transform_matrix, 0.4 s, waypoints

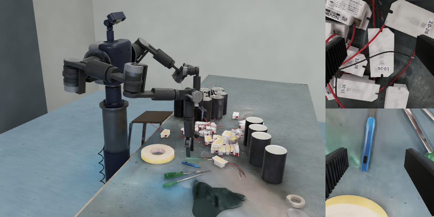R 573 -217 88, 5 0 -100, 2 -100 0, 60. L 485 235 89, 3 -10 -99, -95 -30 0, 73. Camera 958 -1669 885, -33 88 -34, 94 35 0
right matrix: 0.998 0.025 0.051 0.573 0.024 -1.000 0.003 -0.217 0.051 -0.002 -0.999 0.088; gripper: 0.060
left matrix: 0.298 -0.954 0.032 0.485 -0.949 -0.299 -0.097 0.235 0.102 -0.002 -0.995 0.089; gripper: 0.073

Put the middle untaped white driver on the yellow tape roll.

right matrix: 0.998 0.026 0.052 0.572 0.026 -1.000 0.004 -0.217 0.052 -0.002 -0.999 0.088; gripper: 0.062
left matrix: 0.300 -0.953 0.033 0.481 -0.948 -0.302 -0.098 0.242 0.103 -0.001 -0.995 0.059; gripper: 0.057
